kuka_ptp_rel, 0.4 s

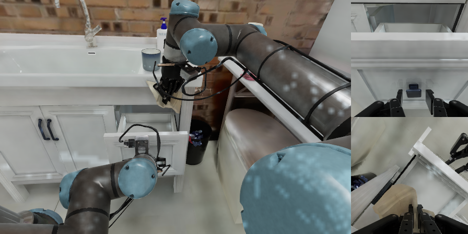R joints 101 -90 83 -94 -85 -26, 497 -46 550, 17 13 -98, -61 79 0, 9. L joints 6 -112 138 -123 -42 -261, 365 33 373, 75 0 -67, 0 -100 0, 44. Camera -102 -5 897, 81 -11 -58, -10 -99 5

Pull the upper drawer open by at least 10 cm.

R: PTP_REL {A1 1.34, A2 -4.26, A3 2.95, A4 1.18, A5 -0.27, A6 1.33}
R: GRIP(0.0)
L: GRIP(43.9)
